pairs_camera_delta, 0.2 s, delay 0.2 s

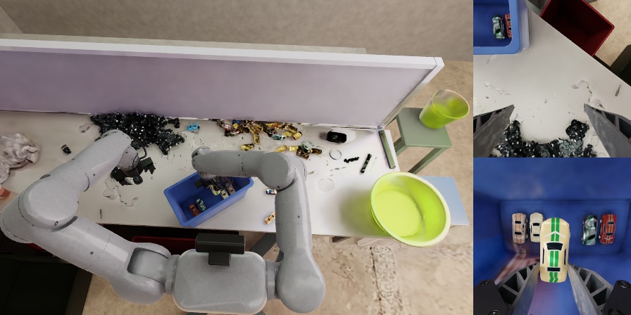R -109 118 1143, -2 42 91, -85 48 -24, 30. L -383 78 1031, -2 44 90, -85 47 -25, 82. Camera 1224, 1 -44 -90

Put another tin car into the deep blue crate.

R: position x=-2 y=+43 z=+78 rotation rx=-1.0 ry=+0.0 rz=-0.2 grip=-30 | L: position x=+1 y=-1 z=+0 rotation rx=+0.1 ry=+0.2 rz=-0.1 grip=+1
